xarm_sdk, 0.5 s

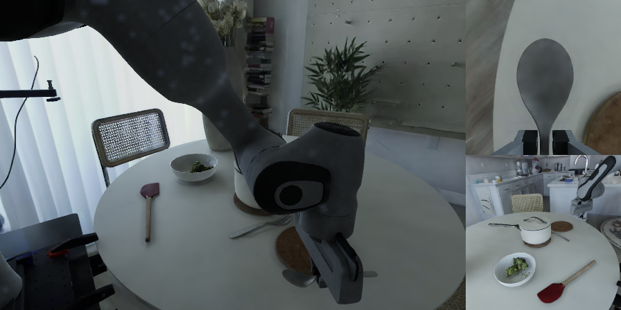R 543 -358 75, 0 -2 -100, 45 89 -2, 12. Camera 189 -600 484, 51 77 -38, 83 -56 -1
arm.set_servo_cartesian([542.6, -357.8, 74.8, -178.9, 0.4, 153.2])
arm.set_gripper_position(128)

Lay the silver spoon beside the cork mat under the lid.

arm.set_servo_cartesian([585.1, -399.4, 42.8, -179.8, -0.3, 159.6])
arm.set_gripper_position(0)
